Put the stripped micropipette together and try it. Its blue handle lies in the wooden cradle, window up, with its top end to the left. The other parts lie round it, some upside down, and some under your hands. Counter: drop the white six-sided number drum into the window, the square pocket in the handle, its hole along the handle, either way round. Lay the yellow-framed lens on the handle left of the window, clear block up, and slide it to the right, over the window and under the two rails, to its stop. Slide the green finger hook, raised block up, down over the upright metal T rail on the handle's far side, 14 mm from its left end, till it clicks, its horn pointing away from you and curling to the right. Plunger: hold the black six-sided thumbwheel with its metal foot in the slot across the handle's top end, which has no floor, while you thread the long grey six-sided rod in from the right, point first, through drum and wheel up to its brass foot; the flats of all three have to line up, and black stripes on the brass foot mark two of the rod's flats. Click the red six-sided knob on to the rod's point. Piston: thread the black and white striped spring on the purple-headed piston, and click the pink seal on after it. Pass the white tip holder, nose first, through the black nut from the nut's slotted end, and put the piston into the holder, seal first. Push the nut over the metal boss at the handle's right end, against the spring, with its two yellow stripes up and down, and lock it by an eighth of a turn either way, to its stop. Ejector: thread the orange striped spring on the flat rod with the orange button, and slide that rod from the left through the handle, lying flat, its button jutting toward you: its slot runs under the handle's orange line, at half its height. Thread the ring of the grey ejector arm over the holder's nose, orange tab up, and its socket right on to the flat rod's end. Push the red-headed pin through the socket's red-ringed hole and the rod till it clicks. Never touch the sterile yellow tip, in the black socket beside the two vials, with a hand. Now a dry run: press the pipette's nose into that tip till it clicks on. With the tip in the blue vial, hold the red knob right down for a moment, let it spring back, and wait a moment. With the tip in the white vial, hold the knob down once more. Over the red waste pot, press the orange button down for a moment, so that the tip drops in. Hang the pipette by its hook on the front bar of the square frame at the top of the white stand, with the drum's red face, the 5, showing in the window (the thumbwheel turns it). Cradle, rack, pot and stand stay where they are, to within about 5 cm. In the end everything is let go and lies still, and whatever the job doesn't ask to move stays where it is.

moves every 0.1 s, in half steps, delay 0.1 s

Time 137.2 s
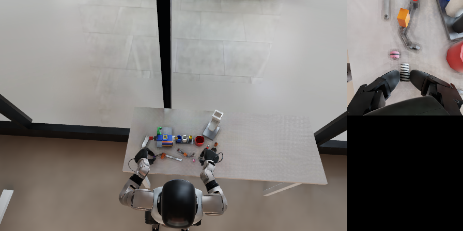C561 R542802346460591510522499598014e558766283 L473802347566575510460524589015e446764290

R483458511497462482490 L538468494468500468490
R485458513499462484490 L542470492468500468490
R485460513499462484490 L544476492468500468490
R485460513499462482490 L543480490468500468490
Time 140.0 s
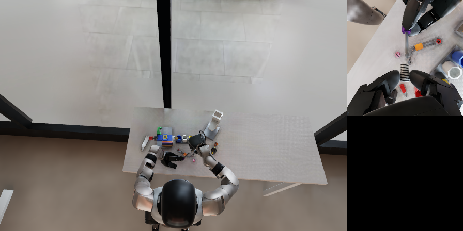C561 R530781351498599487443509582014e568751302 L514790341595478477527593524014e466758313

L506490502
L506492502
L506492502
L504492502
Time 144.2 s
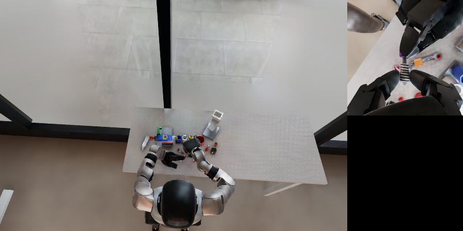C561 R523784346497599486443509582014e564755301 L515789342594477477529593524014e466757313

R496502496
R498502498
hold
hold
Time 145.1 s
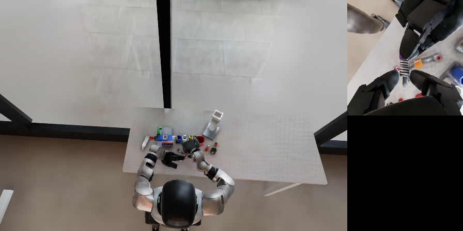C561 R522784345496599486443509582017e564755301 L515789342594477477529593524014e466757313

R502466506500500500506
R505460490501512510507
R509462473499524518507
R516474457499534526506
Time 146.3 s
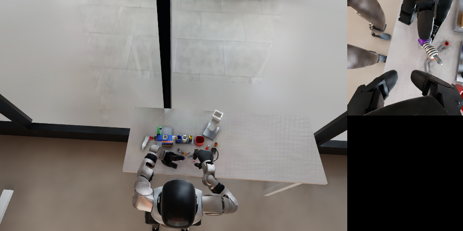C561 R533788336457590497489498599020e566763279 L515789342594477477529593524014e466757313

R517556521497534526505
R511540511497522516505
R509536510497520514500
R505536510499518514500
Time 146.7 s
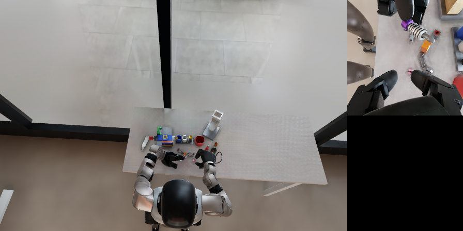C561 R535794339447585504505498600020e561766277 L515789342594477477529593524014e466757313

R501538510497518516500
R502530504497512510500
R498524502497510510500
R494520502498510508500
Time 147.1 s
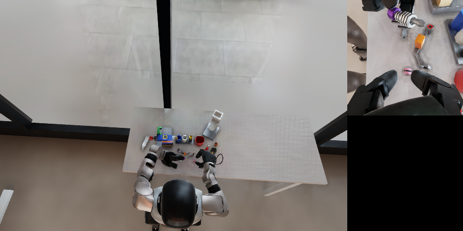C561 R536800342442581510516499599020e558768277 L515789342594477477529593524014e466757313

R492520502499510510500
R494518502498508508500
R494518502498508508500
R492518502498508508500
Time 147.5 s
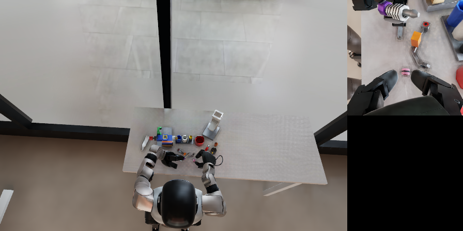C561 R535803342440579513522501598020e556768277 L515789342594477477529593524014e466757313

R490514503500504508500
R492508500
R492502498
R492500498
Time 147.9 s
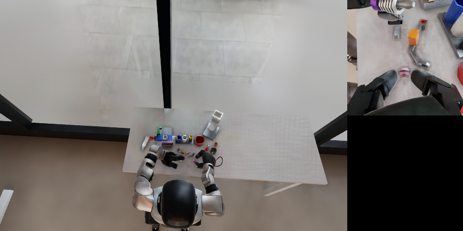C561 R535805343438577515526501597020e554769277 L515789342594477477529593524014e466757313

R492500498
R492500498
R494500498
R494500498
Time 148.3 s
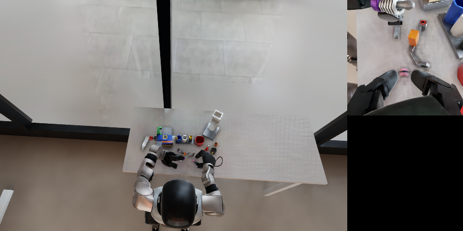C561 R535805343437576515525501597020e554769277 L515789342594477477529593524014e466757313

R496500498
hold
hold
hold
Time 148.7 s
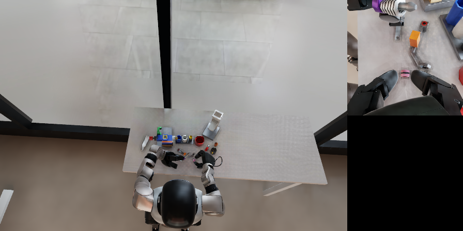C561 R534805343437576515525501597020e554769277 L515789342594477477529593524014e466757313

hold
R496510502
R494516502
R494520502
R494518502
R492516502
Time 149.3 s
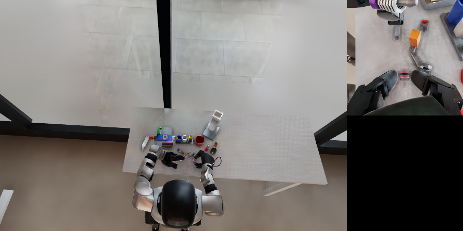C561 R534807343437576515525501597020e553769278 L515789342594477477529593524014e466757313

R492516500
R494514500
R494512500
R494510500
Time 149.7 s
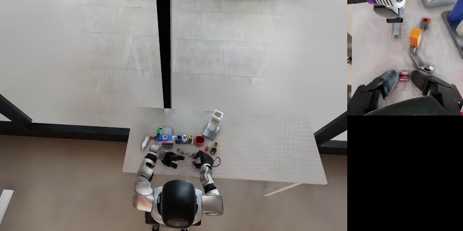C561 R533809344437576516525500597020e553769278 L515789342594477477529593524014e466757313

R496510498496500500478
R496510496496500500478
R496504492496500502488
R496506492496500502491
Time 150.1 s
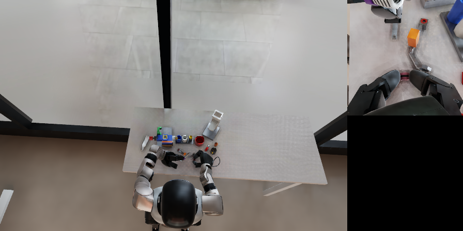C561 R533809344438576517525499597014e552769279 L515789342594477477529593524014e466757313

R496506492496500502491
R496506494496500500491
R496506494
R498506492
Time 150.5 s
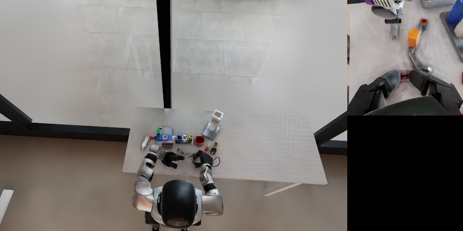C561 R533809344438576517525499597014e552769279 L515789342594477477529593524014e466757313

R496506494
R496506494
R498506494
R500506494
R500504496
R500504496
R502504496
R502504496
R500504496
R500504496
R500502498
R502502498
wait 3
R500502498498500500516
R500502498498500500516
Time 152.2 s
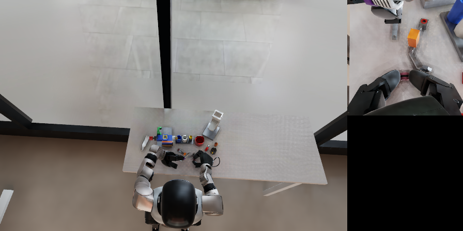C561 R533809344438576517525499597013e552769279 L515789342594477477529593524014e466757313

R500502498498500500511
R502502498498500500507
R502502498498500500506
R500502498498500500506
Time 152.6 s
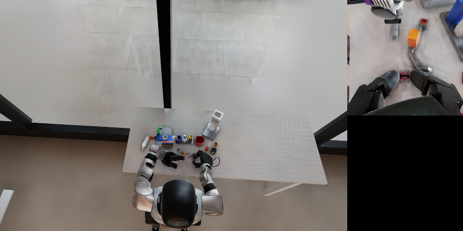C561 R533809344438576517525500597017e552769279 L515789342594477477529593524014e466757313

R500502498498500500505
R500500500495500490505
R500500500493500478505
R500498502492500468505
R500494506494500464505
R503492510501500474505
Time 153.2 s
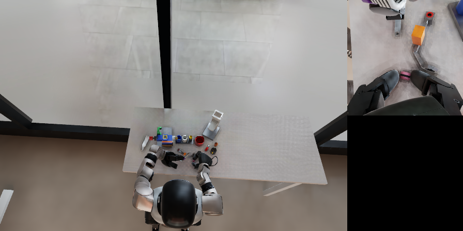C561 R532810343449585510526504596018e551769280 L515789342594477477529593524014e466757313

R505492512503500486505
R503492512506498494480
R503492512506498496480
R505492512508498496488
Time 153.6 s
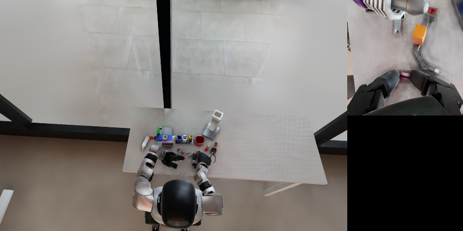C561 R531810343452587509526505596015e550769281 L515789342594477477529593524014e466757313

R505492512508498496489
R505490512508498496489
R505490512508500496490
R505490512508500496490
R505492512508500498490
R503492512508498498490
R503492512508498498490
R503492512506498498490
R503492512506498498490
R503492512506498498490
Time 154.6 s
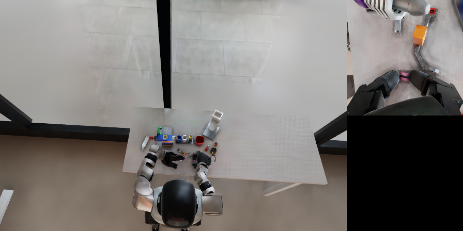C561 R531810343452588509526505597015e550769281 L515789342594477477529593524014e466757313

R503492512506498498490
R503492512506500498490
R503492512506500498490
R503492512506498496490
R501492512506498496490
R500488506504500498490
R502484502500500500490
R506470504512490497490
R513458511526478493490
R519450521538468492490
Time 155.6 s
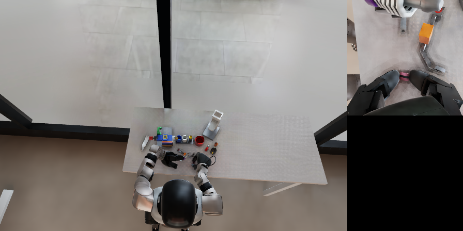C561 R532810340452588505523507597015e552769280 L515789342594477477529593524014e466757313

R518444527542464492490
R518446527542466494490
R518444529542468496490
R516444529542468496490
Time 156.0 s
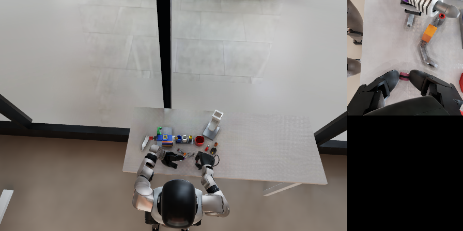C561 R536805340455589511504490599015e560767276 L515789342594477477529593524014e466757313

R516442529542468496490
R512442529540466496490
R512442529540468496490
R508442532540468496490
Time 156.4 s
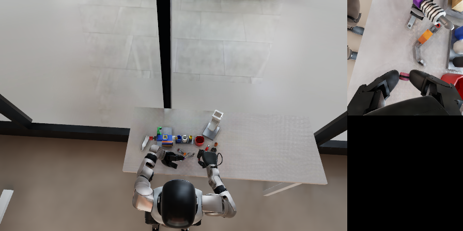C561 R540799342455588518481471594015e566763276 L515789342594477477529593524014e466757313

R502438534542468496490
R496438534540468496490
R490438533540468496490
R484442529540468496490
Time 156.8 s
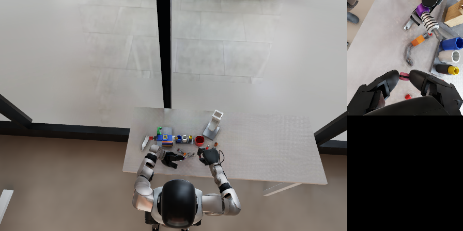C561 R540794345454585524466458584015e570760278 L515789342594477477529593524014e466757313

R479446525540468496490
R475450523540468496490
R473452522538468494490
R473458520536470494490
